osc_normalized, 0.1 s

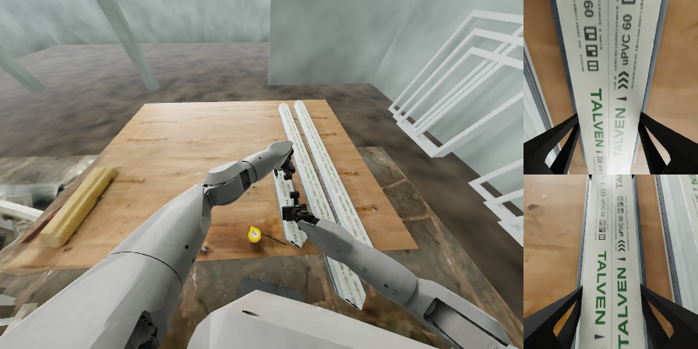R 502 -12 35, 57 19 -80, 32 -95 0, 78. L 719 61 34, -9 -2 -100, -32 95 0, 78. Base. Head 12 53. Camera 148 72 774, 59 13 -79, 21 -98 0

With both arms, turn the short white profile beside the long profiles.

[0.012, -0.006, -0.004, 0.000, 0.000, 0.000, -0.12, 0.000, 0.000, -0.010, 0.000, 0.000, 0.000, -0.11, 0.000, 0.000, 0.000, 0.000, 0.000]
